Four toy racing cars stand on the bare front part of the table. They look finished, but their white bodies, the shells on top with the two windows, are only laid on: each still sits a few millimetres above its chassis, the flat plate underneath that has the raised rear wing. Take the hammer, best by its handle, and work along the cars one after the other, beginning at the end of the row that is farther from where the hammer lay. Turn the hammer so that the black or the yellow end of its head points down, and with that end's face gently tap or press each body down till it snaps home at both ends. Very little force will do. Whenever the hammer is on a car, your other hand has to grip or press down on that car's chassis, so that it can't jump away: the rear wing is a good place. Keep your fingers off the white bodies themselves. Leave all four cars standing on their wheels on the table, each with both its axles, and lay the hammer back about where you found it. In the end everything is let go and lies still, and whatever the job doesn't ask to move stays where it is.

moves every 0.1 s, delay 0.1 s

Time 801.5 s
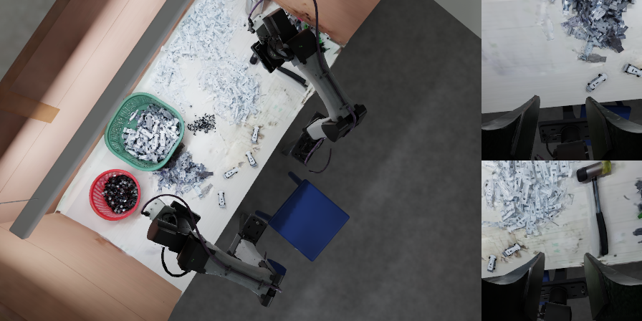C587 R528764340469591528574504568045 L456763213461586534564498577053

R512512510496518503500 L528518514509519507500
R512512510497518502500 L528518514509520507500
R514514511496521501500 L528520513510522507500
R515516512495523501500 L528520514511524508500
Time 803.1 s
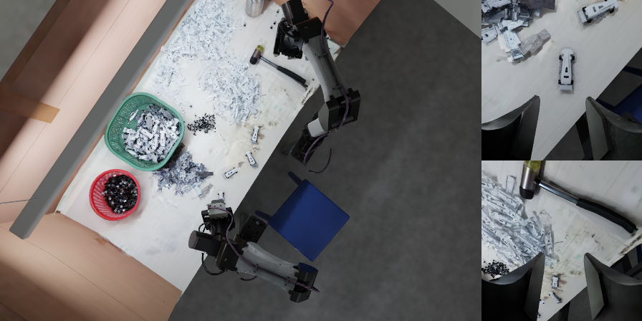C587 R541785353490597522596514478045 L485804215493568573600500510053

R511519498488530499500 L507525505505504499500
R511518494487530498500 L503511504504503500500
R512518491485530497500 L499501503502502502500
R512518491485529497500 L498495504503502502500
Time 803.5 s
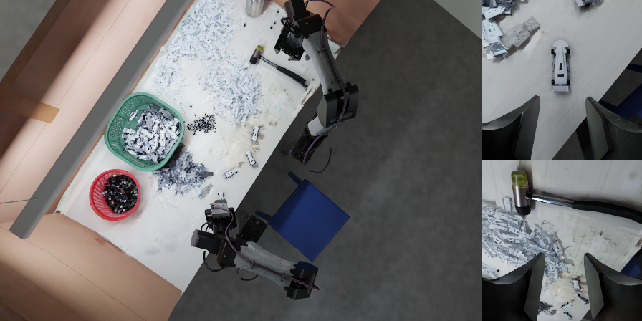C587 R543788355494598517588513455045 L486811214495568573600499509053

R512518490485529497500 L499495504503502502500
R511517489485530497500 L499495504503502501500
R511516488485530497500 L500495504503502501500
R510516487485530498500 L500495503503502501500
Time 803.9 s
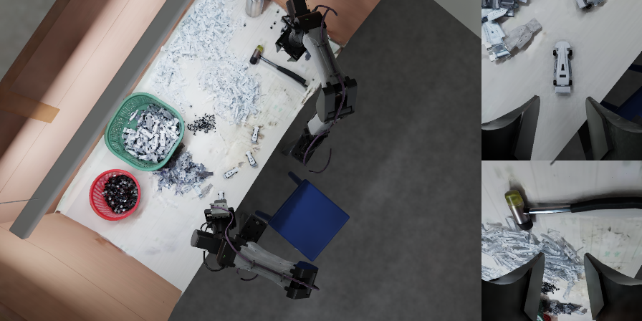C587 R544792356497599511574510433045 L486811214494568573600500508053

R509517486484530498500 L500495503503501501500
R506516485483529500500 L500495504503501501500
R503515484482529501500 L501495504503502501500
R503515483482529501500 L501495504503502501500
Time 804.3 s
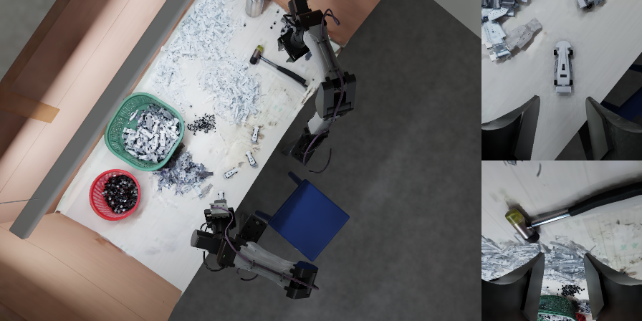C587 R545796357498600503550504414045 L485811214494568573600500508053

R503514482482530500500 L501495503
R503514481482530500500 L501495504
R504514481482530500500 L501495504
R504514481482530500500 L501495504
